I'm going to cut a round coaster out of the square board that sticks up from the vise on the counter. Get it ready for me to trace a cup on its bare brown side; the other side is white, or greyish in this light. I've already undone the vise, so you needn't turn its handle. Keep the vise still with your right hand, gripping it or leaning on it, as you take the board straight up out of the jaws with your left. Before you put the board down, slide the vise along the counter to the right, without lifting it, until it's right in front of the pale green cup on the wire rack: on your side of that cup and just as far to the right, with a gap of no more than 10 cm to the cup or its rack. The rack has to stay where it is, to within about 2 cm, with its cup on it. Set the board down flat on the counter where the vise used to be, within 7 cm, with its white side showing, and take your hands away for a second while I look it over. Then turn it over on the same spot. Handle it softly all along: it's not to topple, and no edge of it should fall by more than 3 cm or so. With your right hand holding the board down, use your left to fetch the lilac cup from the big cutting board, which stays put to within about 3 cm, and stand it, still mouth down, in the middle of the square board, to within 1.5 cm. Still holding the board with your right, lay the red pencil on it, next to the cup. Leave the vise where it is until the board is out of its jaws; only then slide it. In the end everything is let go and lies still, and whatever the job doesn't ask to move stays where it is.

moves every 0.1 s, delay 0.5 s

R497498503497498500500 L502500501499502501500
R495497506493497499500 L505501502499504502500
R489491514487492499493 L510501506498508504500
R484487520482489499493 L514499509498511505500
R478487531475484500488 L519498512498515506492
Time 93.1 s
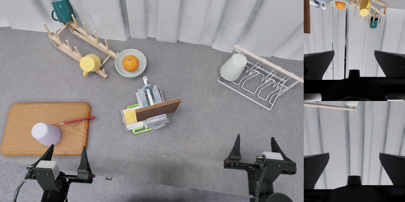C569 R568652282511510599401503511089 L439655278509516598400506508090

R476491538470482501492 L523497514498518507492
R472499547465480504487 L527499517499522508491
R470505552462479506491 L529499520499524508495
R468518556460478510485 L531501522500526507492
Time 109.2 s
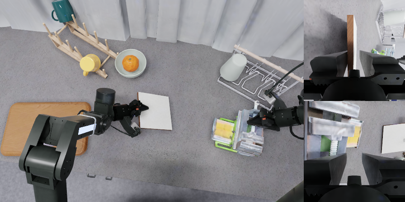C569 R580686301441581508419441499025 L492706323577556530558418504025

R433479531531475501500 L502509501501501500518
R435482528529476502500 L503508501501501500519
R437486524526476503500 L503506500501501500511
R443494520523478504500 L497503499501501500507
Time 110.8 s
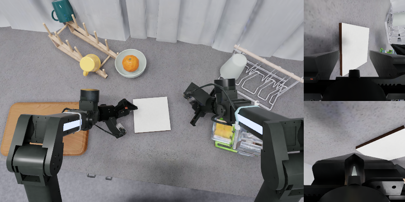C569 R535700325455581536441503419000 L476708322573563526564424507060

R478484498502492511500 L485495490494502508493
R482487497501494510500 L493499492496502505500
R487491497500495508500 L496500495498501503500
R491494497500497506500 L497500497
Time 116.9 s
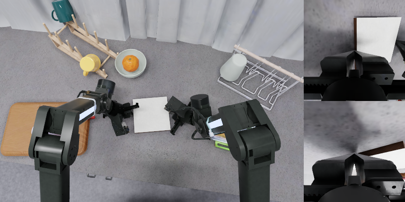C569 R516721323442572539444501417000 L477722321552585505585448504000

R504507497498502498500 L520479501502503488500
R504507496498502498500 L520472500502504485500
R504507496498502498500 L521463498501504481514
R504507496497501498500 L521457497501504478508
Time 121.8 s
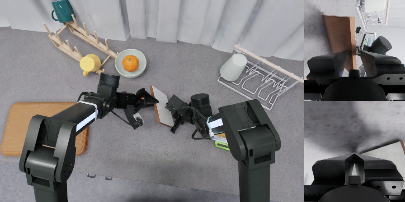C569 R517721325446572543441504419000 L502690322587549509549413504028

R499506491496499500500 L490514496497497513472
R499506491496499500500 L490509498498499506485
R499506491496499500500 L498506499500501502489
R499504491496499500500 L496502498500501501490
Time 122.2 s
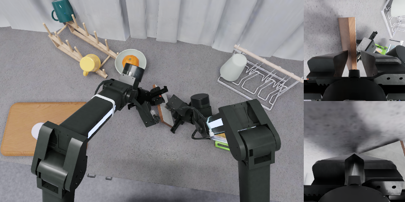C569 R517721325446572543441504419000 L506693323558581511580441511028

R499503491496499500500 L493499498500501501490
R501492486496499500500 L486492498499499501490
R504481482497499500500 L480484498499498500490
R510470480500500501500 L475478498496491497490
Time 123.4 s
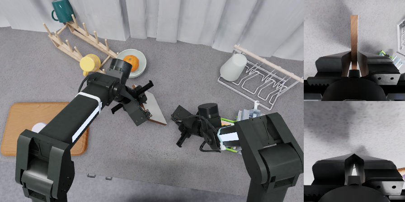C569 R522712307445576535442495419000 L489687321547588510578454542011

R501486514508501501500 L506494501464453481490
R502487514507501501500 L505493502463455481490
R502487515508501501500 L505494502462456482490
R502487516508501501500 L505495503460458482490
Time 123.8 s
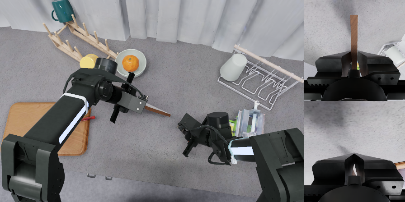C569 R525707299443574536442495418000 L485684319555583509534468589011

R501486516508501501500 L506497502458459482490
R501489513506501501500 L508506503458461482490
R501493508504501501500 L510514503458463483490
R501497504 L513522503463470485490
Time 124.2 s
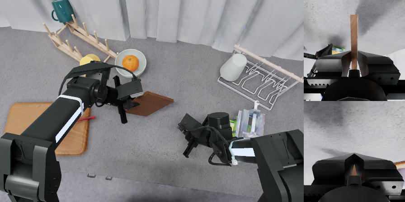C569 R525706299443574536442495418000 L485684319565575509474512596011

R500498501 L514525504468474486490
L514525505477481489490
L515524505483487491490
L513517505491493494490
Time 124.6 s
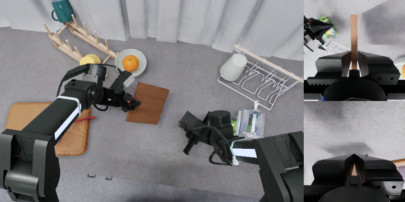C569 R525704302442571540442499419000 L487685319574566508440561551011

L510511504497497496490
L507503504
L505499503502501498490
L504498501502502498490
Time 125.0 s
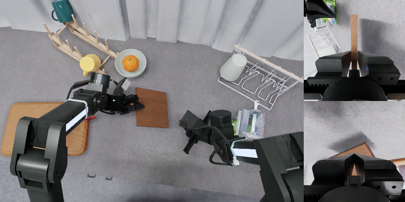C569 R525703303442570542442500419000 L491696319580560508440580503011

L504498501502502498490
L504498501502502498490
L503497502503502498490
L503497502503502499490
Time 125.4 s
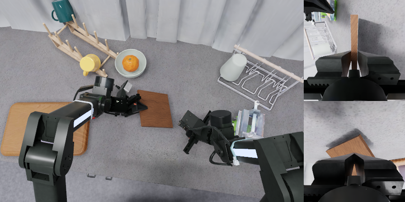C569 R525703303442570542442500419000 L493701320581558508442582493011

L502498502
hold
hold
hold
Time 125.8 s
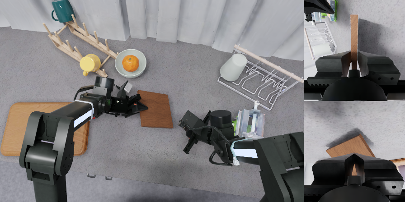C569 R525703303442570542442500419000 L493701320582557508443582493011

L499502500
L499504500
L498508499
L498510499499500500490
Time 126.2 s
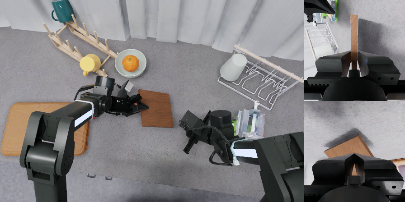C569 R525703303442570542442500419000 L494700320582557508443582496011

L497510498499500500514
L497509498
L497505499
L496506499499500501494
L495509499499500501506
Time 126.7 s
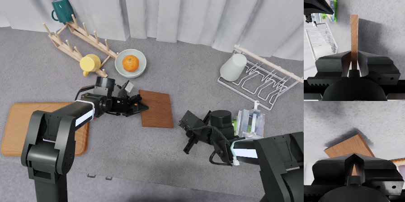C569 R525703303442570542442500419000 L494702320582556508444583496011

L494511498499500502509
L494512498499499502524
L495512499499499502518
L495513499499499502527
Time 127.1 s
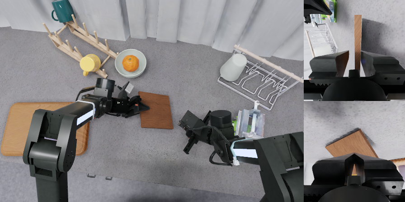C569 R525703303442570542442500419000 L494703320583555507445583497022

L496514499499499502518
L497514499499499502526
L498514500499499502518
L498512500499499502519
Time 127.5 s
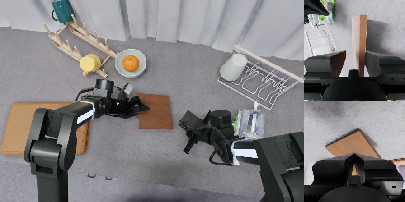C569 R525703303442570542442500419000 L493706320583555507445584497040

L499510500500499502511
L493508500500499502507
L488506499
R497500501 L480504497
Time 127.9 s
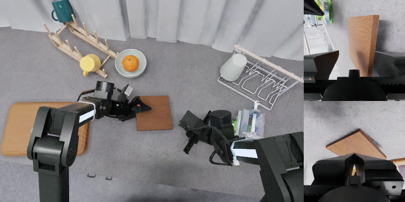C569 R525703303442570542442500419000 L492709320583555507445584497069

R495500502 L476504496498499502500
R488500506 L478494495498499502500
R482501510 L482485496
R477507512 L489474497501499503500
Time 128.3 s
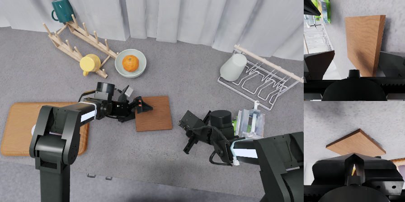C569 R525703303442570542442500419000 L492711320583555507445584498089

R477513513 L492472496501498505500
R480522513500502500500 L491469495505499510500
R483527513 L487470495508500515500
R491529509 L472474491512502522500
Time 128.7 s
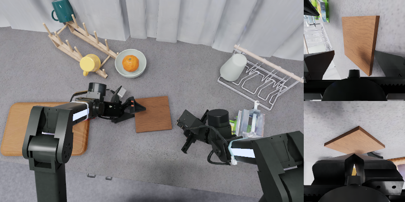C569 R522703304441570541443500418000 L485710320584554507446584497089

R496527506502501500500 L458479488515503526500
R501521502501501499500 L439488484515506531500
R503514500499501499500 L428495483514508533500
R503509499498502498500 L418504478509510534500
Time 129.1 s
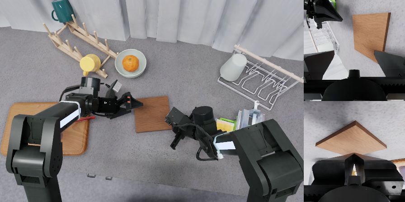C569 R513708308441570541443500418000 L483696319582557511443582503089

R504510496497501497500 L413508476506512534500
R505510495497502497500 L410509473502515534500
R505511494496502497500 L410508472498517533500
R505510494496501497500 L413506472494518530500
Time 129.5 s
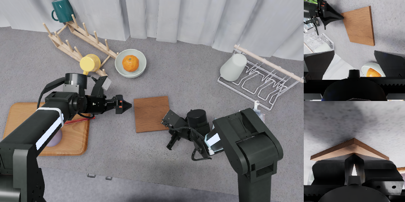C569 R512717309441570541443500418000 L472686317567571520426564520089

R505510494497501497500 L416504473491519528500
R505510494497502497500 L425504473488517524500
R505510495496502497500 L434503473486516520500
R505510494496501497500 L450502477488512514500
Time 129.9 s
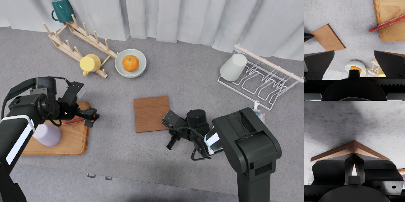C569 R512718309441570541443500418000 L438687310536591522412525540089

R505510494496501497500 L462502480489508509500
R504509495497501497500 L479502485492504505500
R504509494497501497500 L489501488494502503500
R504509495497501497500 L496500491495501502500
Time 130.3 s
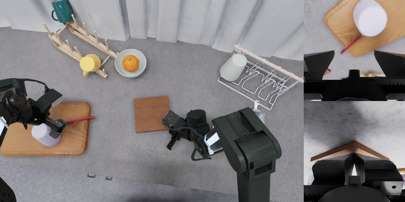C569 R512718309441570541443500418000 L409687304510599512418501557089

R504509495497501497500 L496501491496499502500
R504509495497501497500 L497501491496499502500
R504509495497501497500 L497501491496499502500
R504509495497501497500 L498501492497499502500
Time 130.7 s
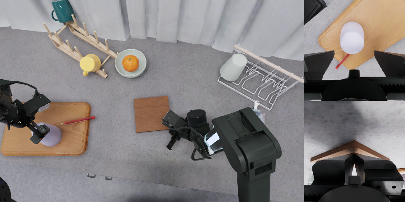C569 R512718309441570541443499418000 L397688300502600504424499565089

R504509495497501497500 L499501495
R504509495497501497500 L499500497
R504509495497501497500
R504509495497501497500
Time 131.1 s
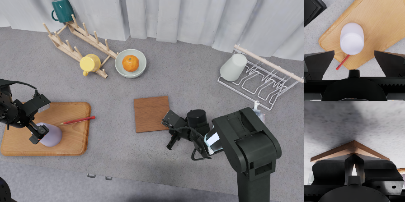C569 R512718309441570541443499418000 L396688300501600503425499566089

R504509495497501497500
R504509495497502497500
R504509495497502497500
R504509495497501497500
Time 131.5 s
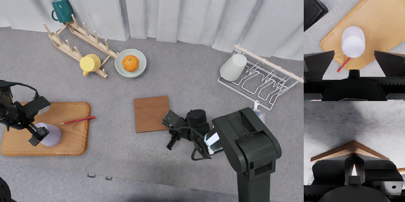C569 R512718309441570541443499418000 L396688298500600501425499566089

R504509495497501497500 L500504500
R504509495497501497500 L500509500
R504509495497501497500 L499517502
R504509495497501497500 L499523503
R504509495497501497500 L499525502
R504509495497501497500 L499523503
R504509495497501497500 L500515503500500500460
R504509495497501497500 L500509503500500500460
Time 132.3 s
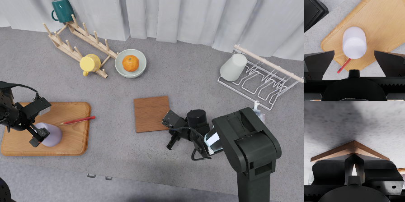C569 R512718309441570541443499418000 L396689297500600500425500566089

R504509495497501497500 L500504502500500500464
R504509495497501497500 L501503502500500500476
R504509495497501497500 L501502502500500500475
R504509495497501497500 L500501502500500500475
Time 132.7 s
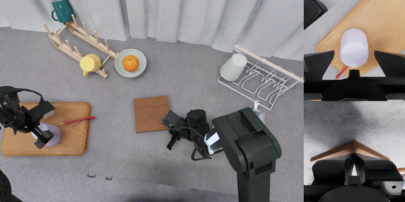C569 R512718309441570541443499418000 L396698297500600500424500565083

R504509495497501497500 L501495502
R504509495497501497500 L501489502
R504509495497501497500 L506483503501499500490
R504509495497501497500 L512480505501498500490
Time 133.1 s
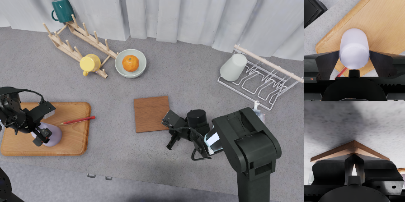C569 R512718309441570541443499418000 L396699297500600500424500565066

R504509495497501497500 L527484508501493500490
R504509495497501497500 L539488510500489499490
R504509495497501497500 L556493513500483499490
R504509495497501497500 L566497515500479499490
R504509495497501497500 L574498518501476499490
